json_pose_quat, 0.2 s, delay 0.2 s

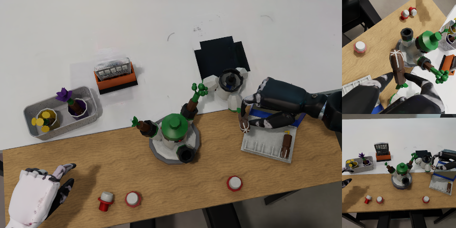R 445 -149 185, -13 65 -75, 68 61 42, 18, tips 1 96 167, 0 136 177, -12 94 122, -29 102 125, -46 105 121. L 370 245 207, 51 -57 -64, 59 -31 75, 30, tips -2 105 158, -3 160 162, 11 110 106, 31 106 108, 49 108 108. Camera 181 63 1005, 34 -5 -94, -15 -99 0
{"right": {"position": [0.445, -0.149, 0.185], "rotation": [0.185, -0.321, -0.877, -0.304], "gripper": 0.018, "thumb": [0.001, 0.096, 0.167], "index": [0.000, 0.136, 0.177], "middle": [-0.012, 0.094, 0.122], "ring": [-0.029, 0.102, 0.125], "little": [-0.046, 0.105, 0.121]}, "left": {"position": [0.370, 0.245, 0.207], "rotation": [0.410, 0.801, 0.423, 0.104], "gripper": 0.030, "thumb": [-0.002, 0.105, 0.158], "index": [-0.003, 0.160, 0.162], "middle": [0.011, 0.110, 0.106], "ring": [0.031, 0.106, 0.108], "little": [0.049, 0.108, 0.108]}}

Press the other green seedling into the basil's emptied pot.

{"right": {"position": [0.451, -0.113, 0.226], "rotation": [0.282, -0.302, -0.813, -0.409], "gripper": 0.000}, "left": {"position": [0.366, 0.216, 0.214], "rotation": [0.494, 0.760, 0.421, -0.030], "gripper": 0.036}}
